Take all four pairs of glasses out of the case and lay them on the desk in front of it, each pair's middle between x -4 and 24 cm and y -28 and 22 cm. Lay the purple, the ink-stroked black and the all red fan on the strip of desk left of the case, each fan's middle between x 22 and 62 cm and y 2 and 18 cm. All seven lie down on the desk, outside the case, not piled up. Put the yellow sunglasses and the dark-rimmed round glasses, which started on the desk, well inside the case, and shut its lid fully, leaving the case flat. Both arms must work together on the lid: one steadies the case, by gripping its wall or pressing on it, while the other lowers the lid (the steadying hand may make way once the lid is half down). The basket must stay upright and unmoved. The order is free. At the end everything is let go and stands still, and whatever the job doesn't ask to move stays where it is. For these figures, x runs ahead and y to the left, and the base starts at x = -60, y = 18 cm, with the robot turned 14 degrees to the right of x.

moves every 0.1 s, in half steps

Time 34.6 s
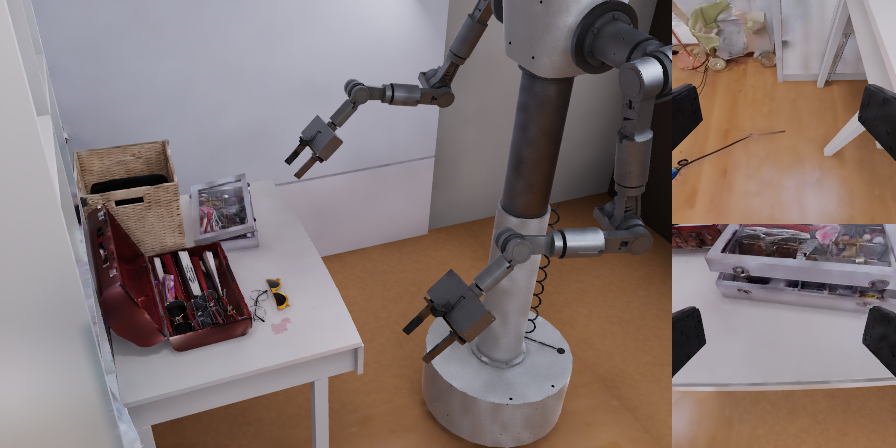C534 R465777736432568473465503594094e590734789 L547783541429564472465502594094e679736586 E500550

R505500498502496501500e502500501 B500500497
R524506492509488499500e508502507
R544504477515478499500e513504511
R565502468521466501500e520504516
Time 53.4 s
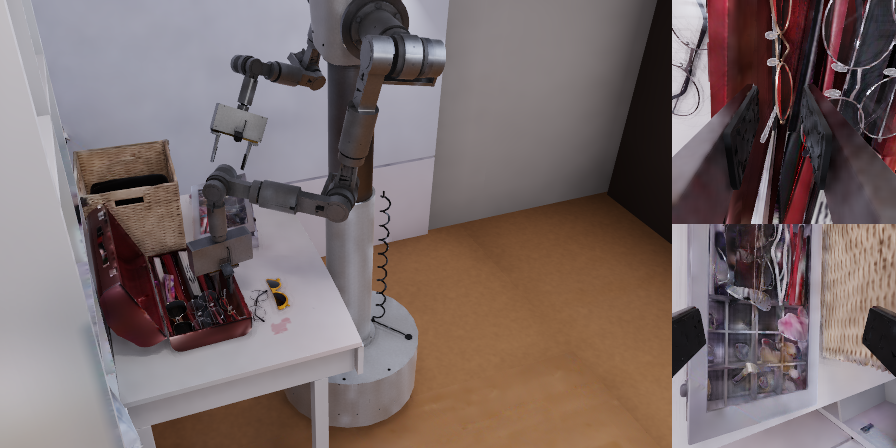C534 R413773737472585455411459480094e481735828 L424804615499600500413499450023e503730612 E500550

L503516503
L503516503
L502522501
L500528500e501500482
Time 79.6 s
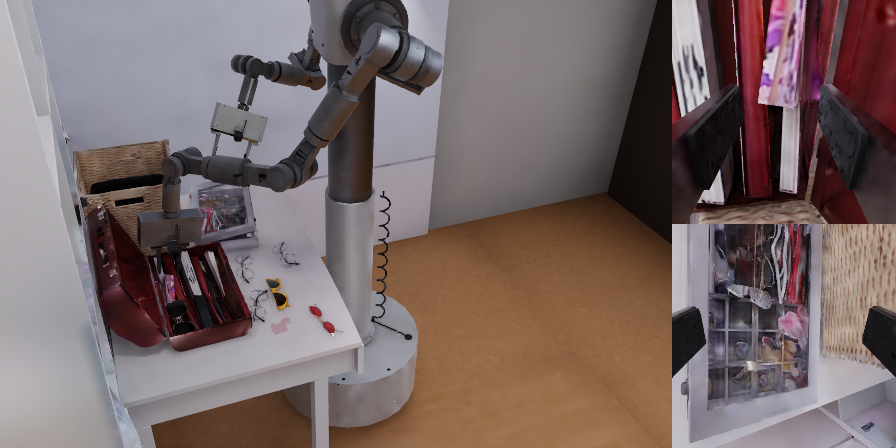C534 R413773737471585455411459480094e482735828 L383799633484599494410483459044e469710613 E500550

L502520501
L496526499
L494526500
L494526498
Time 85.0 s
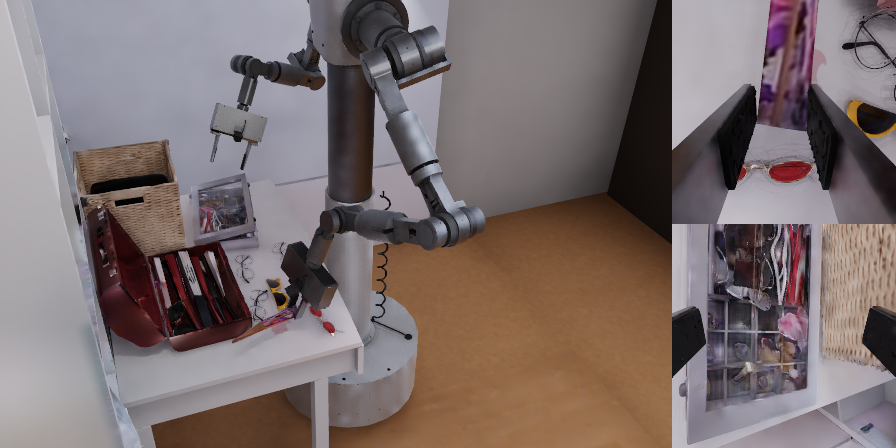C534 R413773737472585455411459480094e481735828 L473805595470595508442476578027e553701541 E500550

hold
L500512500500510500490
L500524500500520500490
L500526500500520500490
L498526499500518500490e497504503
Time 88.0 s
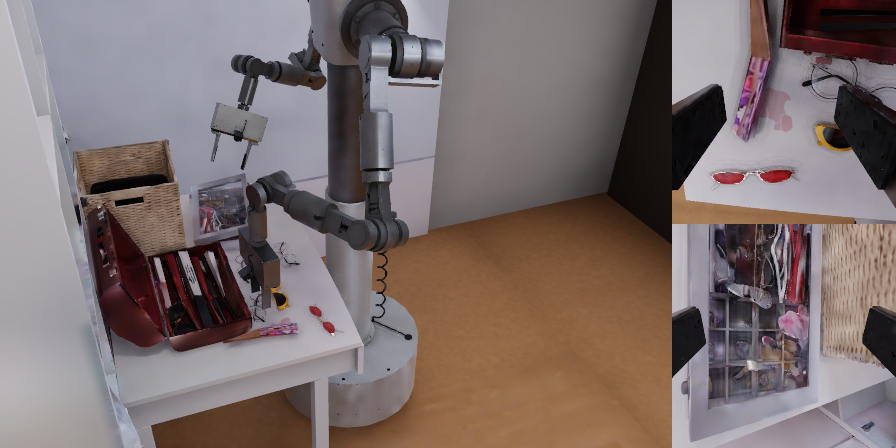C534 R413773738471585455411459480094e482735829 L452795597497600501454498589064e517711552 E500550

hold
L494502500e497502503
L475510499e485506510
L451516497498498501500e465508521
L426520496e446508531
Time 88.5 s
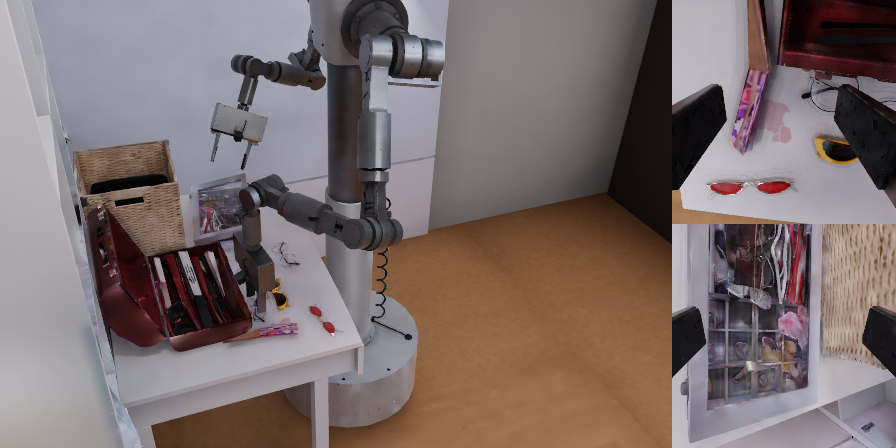C534 R413773737472585455411459480094e482735828 L446798596498600499453500588064e513712555 E500550

L409520499e431506539
L398516502498498501500e418502548
L390512506e410496554
L384506513e404490558
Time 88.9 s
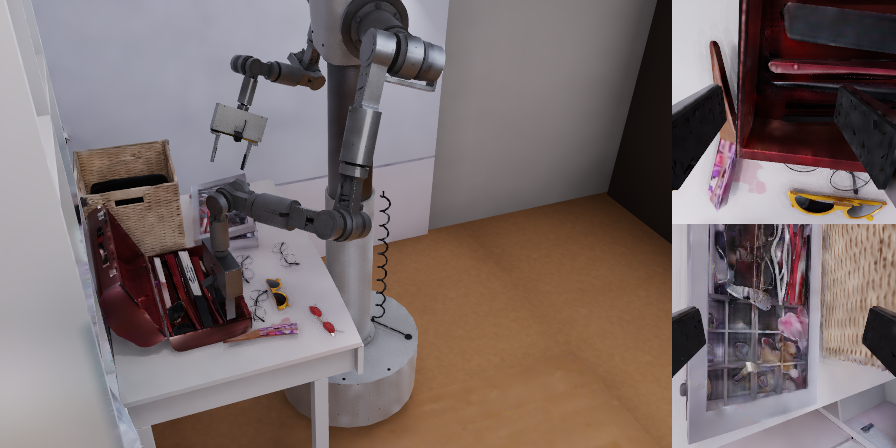C534 R413773737472585455411459480094e481735828 L425802595498600497452501588064e497712565 E500550

L387496516501498498500e401482561
L399492517e408474559
L408486524e418470554
L422484526502500499500e428468550
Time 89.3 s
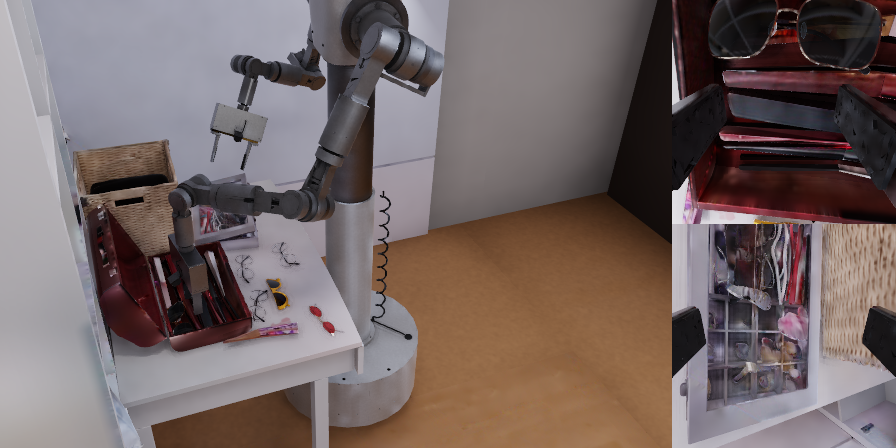C534 R413773737472585455411459480094e481735828 L404801599499600498451502587064e479707577 E500550

L437482524e442470544
L455484518502502501500e458478532
L474490511e476486518
L490496506e489494509
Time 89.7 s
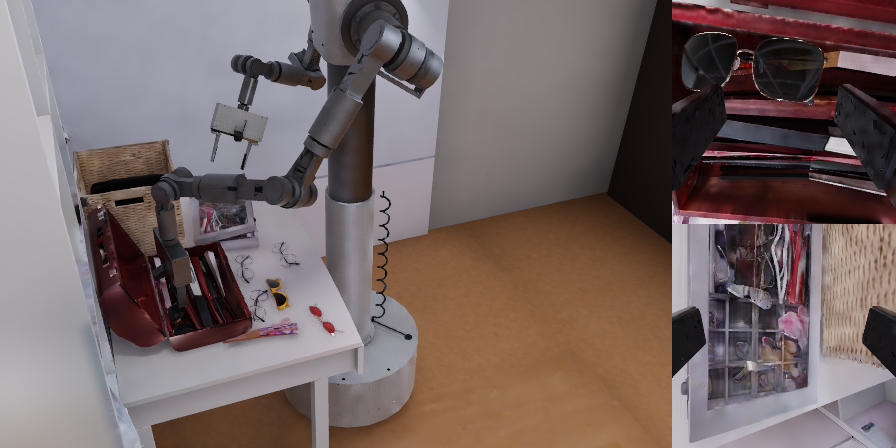C534 R413773737472585455411459480094e482735828 L396798603499600499453501588064e470702583 E500550

hold
hold
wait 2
L498512501501502498500
L496524501501506498500
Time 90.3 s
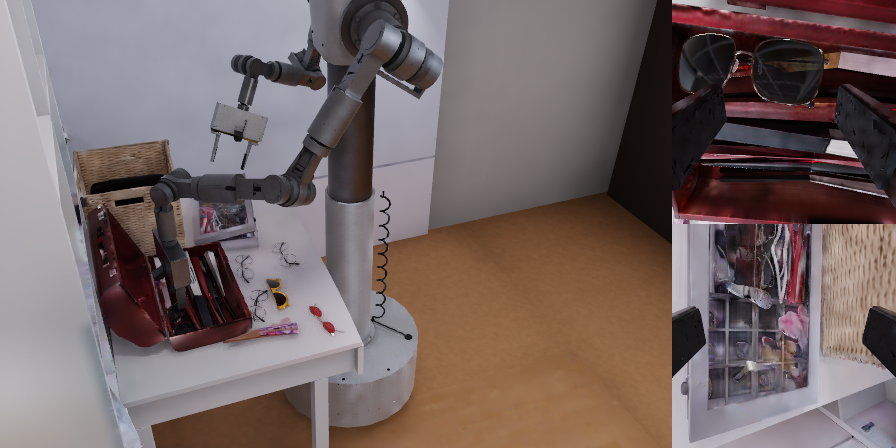C534 R413773737472585455411459480094e482735829 L395800603500600499454501589064e469702585 E500550

L493526504500506500500
L493526502500506500500
L493526502500508500500
L495518503
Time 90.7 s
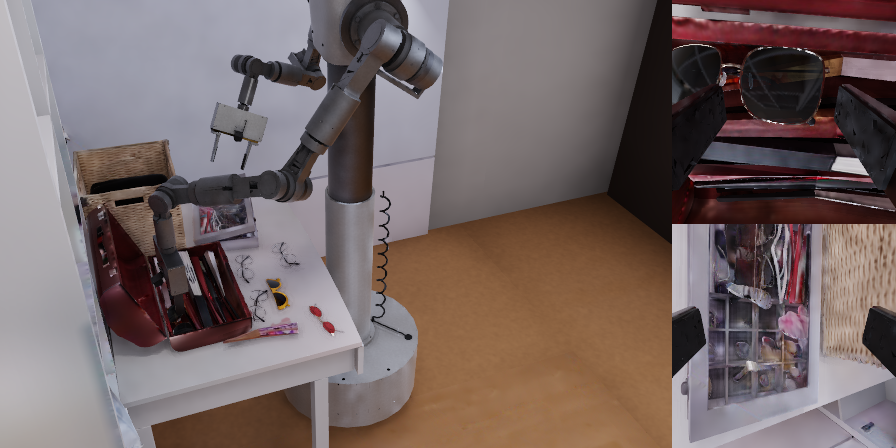C534 R413773737472585455411459480094e482735829 L394805603500600499458501591064e467701588 E500550

L498518501
L500524500
L500528500
L499528502
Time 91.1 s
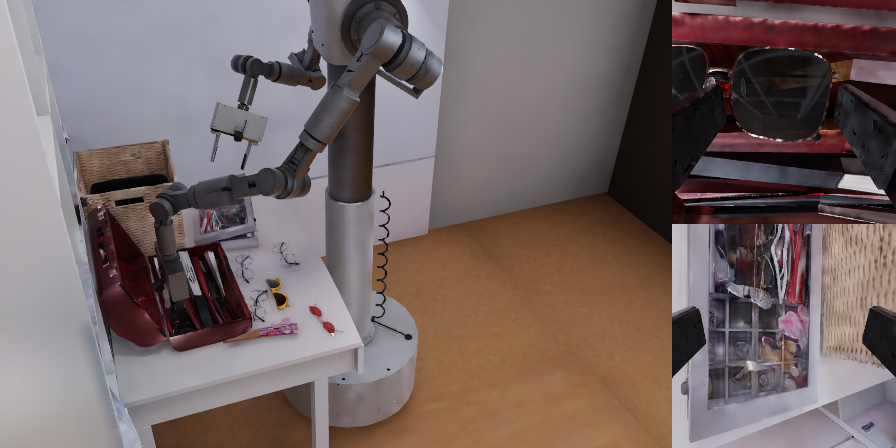C534 R413773737472585455411459480094e482735829 L394811603500600499458501591064e465701591 E500550

L499516502
L498508501
L500508500
L500504500500500500481
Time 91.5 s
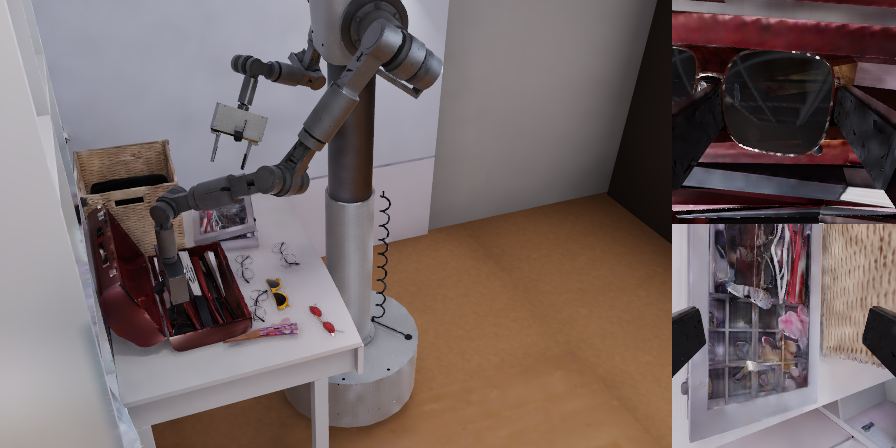C534 R413773737472585455411459480094e482735829 L394813603500600499458501591060e465701593 E500550

L500500500500500500481
L499500502500500500489
L500500500500500500489
L501500498500500500489
L502484501
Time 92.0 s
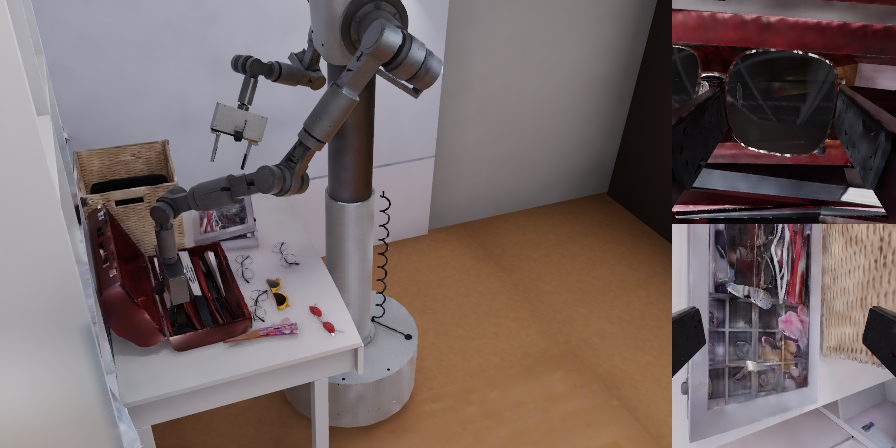C534 R413773737471585455411459480094e482735829 L394812604500600499458501591057e465701592 E500550

L505468504
L506446500
L504430499
L526434511494500507490e546530463
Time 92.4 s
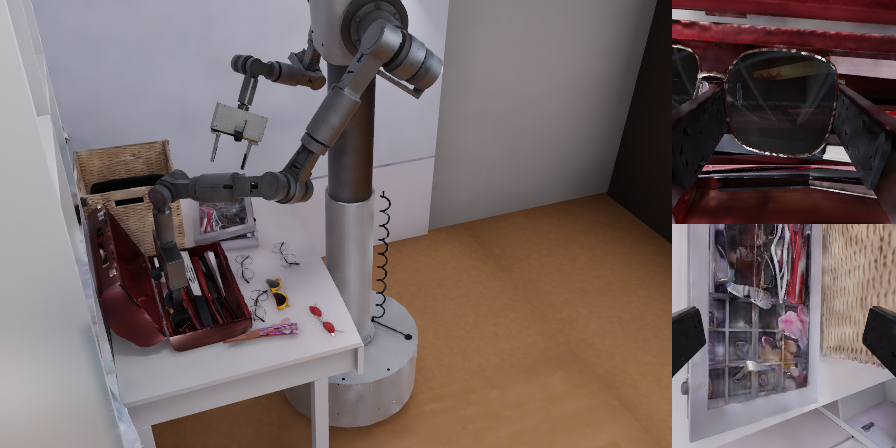C534 R413773738471585455411459480094e482735829 L394799604498600498458501591057e469703586 E500550

L547438526487500511490e567550467
L566450531484500512490
L569450536483502516490
L571454536481502516490
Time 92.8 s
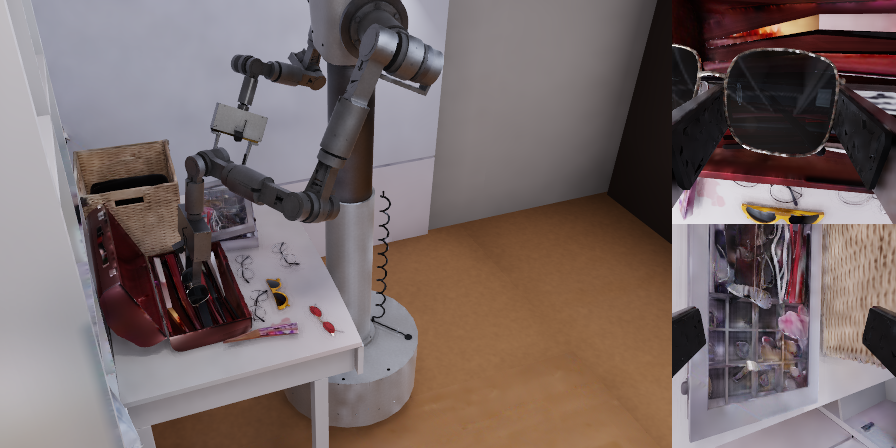C534 R413773738471585455411459480094e482735829 L407787612487598487458507590057e482712581 E500550

L572450539481500516490e563560536
L540474520490500507490e542544537
L512498508
hold
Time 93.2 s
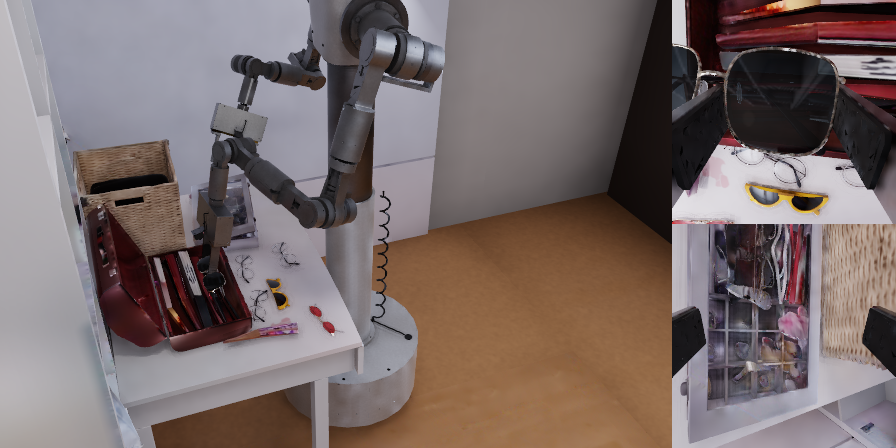C534 R413773737472585455411459480094e482735828 L416783616483597481457510590057e490719585 E500550

hold
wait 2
L510512507e511508505
L544544527e541532524
L589576552496502499490e580556547
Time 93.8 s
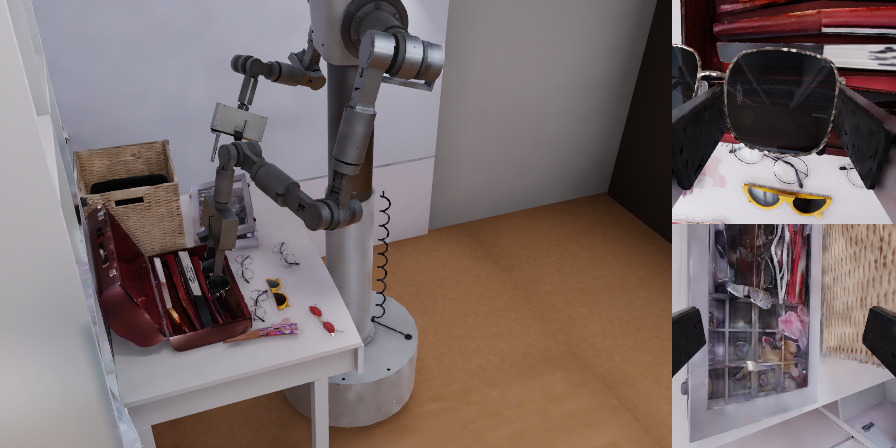C534 R413773737471585455411459480094e482735829 L421788619482596479457512590057e496723589 E500550

L630594578e616570568
L660596596e646570580
L671578603e659556586
L671558603e659538586
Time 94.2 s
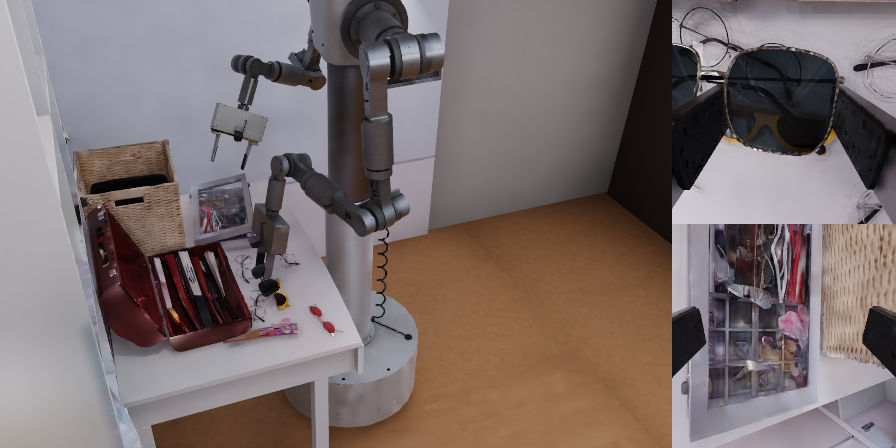C534 R413773738471585455411459480094e482735829 L453806639482596478458513590057e524736605 E500550

L655536593504500499490e647520576
L618516570e617506557
L577508544e572500539
L528502518e527500516
